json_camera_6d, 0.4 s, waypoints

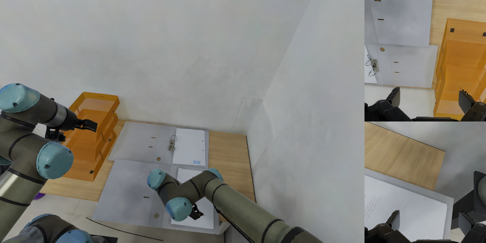R 79 392 822, 57 59 57, 18 59 -79, 88. L -401 29 724, 1 28 96, -100 -6 3, 88. Camera 986, 4 -69 -73
{"right": {"position": [0.079, 0.392, 0.822], "rotation": [0.802, -0.551, -0.231, 0.175, 0.586, -0.791], "gripper": 0.088}, "left": {"position": [-0.401, 0.029, 0.724], "rotation": [-0.070, 0.958, -0.280, -0.997, -0.063, 0.033], "gripper": 0.088}}

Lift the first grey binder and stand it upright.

{"right": {"position": [0.091, 0.480, 0.812], "rotation": [-0.002, -0.972, 0.236, 0.577, -0.193, -0.793], "gripper": 0.088}, "left": {"position": [-0.401, 0.029, 0.724], "rotation": [-0.070, 0.958, -0.280, -0.997, -0.063, 0.033], "gripper": 0.088}}
